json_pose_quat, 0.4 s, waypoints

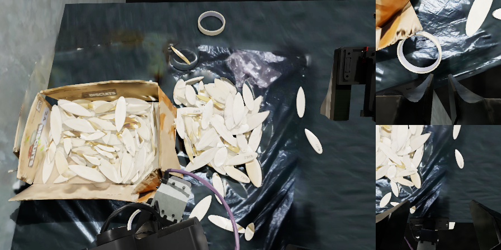R 277 -275 315, 50 0 -87, 0 -100 0, 87. L 80 65 102, 34 -12 -93, -37 -93 -2, 21. Camera 98 2 699, 36 -1 -93, -2 -100 0
{"right": {"position": [0.277, -0.275, 0.315], "rotation": [0.001, 0.966, 0.000, 0.259], "gripper": 0.087}, "left": {"position": [0.080, 0.065, 0.102], "rotation": [0.028, 0.965, -0.188, 0.183], "gripper": 0.021}}

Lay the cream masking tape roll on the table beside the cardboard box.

{"done": true}
